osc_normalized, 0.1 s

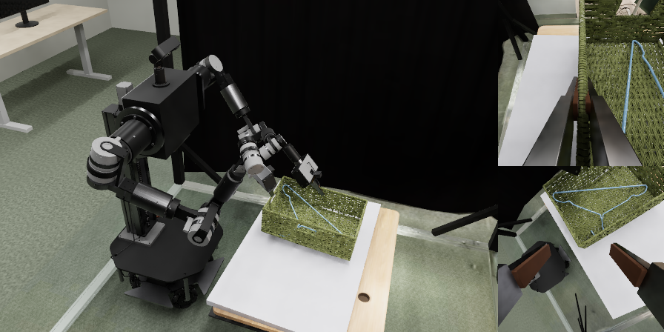R 579 -189 324, 10 44 -89, 80 -57 -19, 73. L 760 76 151, 67 -6 -74, -8 -100 2, 5. Base. Camera 943 -1462 1326, -26 78 -56, 95 32 0

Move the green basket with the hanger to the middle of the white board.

[0.000, 0.000, 0.000, 0.000, 0.000, 0.000, -0.99, -0.029, -0.171, 0.038, 0.003, -0.022, -0.006, 1.00, 0.000, 0.000, -0.003]
